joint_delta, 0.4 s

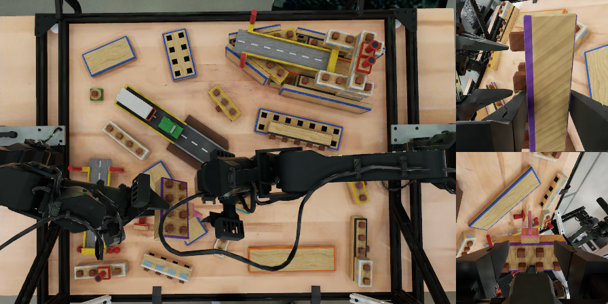R joints 5 109 87 -24 -24 19, -101 46 176, -44 60 -67, -87 -8 49, 59. L joints -18 60 39 -14 -2 54, -104 142 184, -23 -79 -57, -42 61 -67, 32. Camera -3 -2 851, 2 0 -100, -1 -100 0

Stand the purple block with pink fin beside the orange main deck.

R509510510495511513501 L503514501511517498468
